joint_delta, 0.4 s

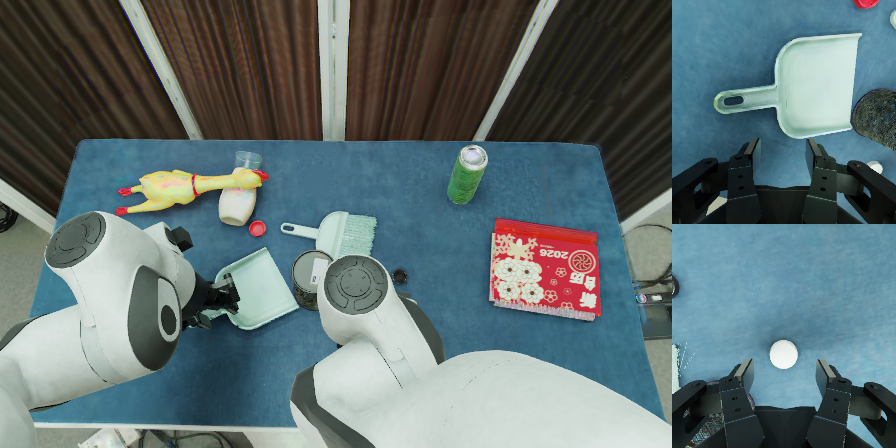R joints 8 6 22 -155 -6 160 88, 350 -39 60, 0 0 -100, -99 14 0, 55. L joints 13 -8 -21 -159 -30 148 -55, 366 181 107, -3 -21 -98, 47 -87 17, 42. Camera 221 -31 873, 38 3 -93, 4 -100 -1

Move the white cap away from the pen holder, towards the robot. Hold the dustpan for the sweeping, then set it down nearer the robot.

R501502499501498500502500 L493545492496448562462497
